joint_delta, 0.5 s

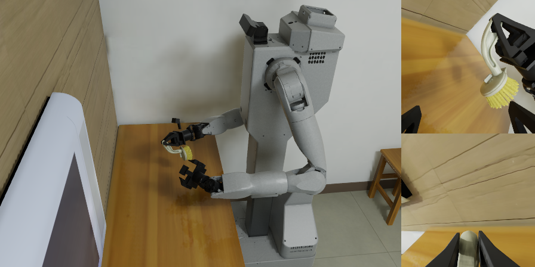R joints 6 -14 31 108 -33 0 -6, 538 36 241, 89 46 5, 44 -79 -42, 19. L joints -20 22 4 -108 43 38 45, 445 178 173, 51 -85 -17, -56 -47 68, 89. Camera 536 1577 1343, -10 -82 -56, -99 12 0

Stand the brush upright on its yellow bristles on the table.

R475487524489512569587481 L550549453572555503586500
